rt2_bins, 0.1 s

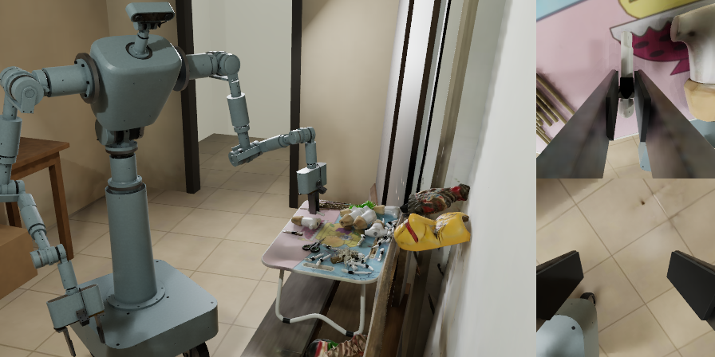R 444 -396 -203, 35 1 -94, -1 -100 -2, 88. L 537 511 34, 10 2 -99, 19 -98 0, 14. Base. Camera 1851 -857 855, -71 61 -34, 65 76 0

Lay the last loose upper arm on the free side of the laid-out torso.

0 128 128 128 128 128 128 1 128 129 124 129 128 128 255 128 128 128
